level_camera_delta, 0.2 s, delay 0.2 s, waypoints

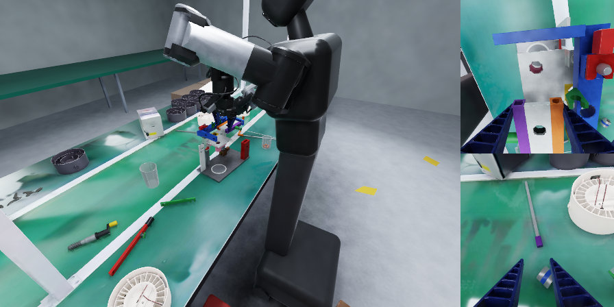R -84 559 1158, -75 62 24, 39 11 92, 37. L -31 425 831, -5 100 -9, -75 2 66, 65. Camera 644, 0 56 83, 100 0 0

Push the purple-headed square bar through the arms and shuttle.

R494535506510488506501 L500500500500500500458
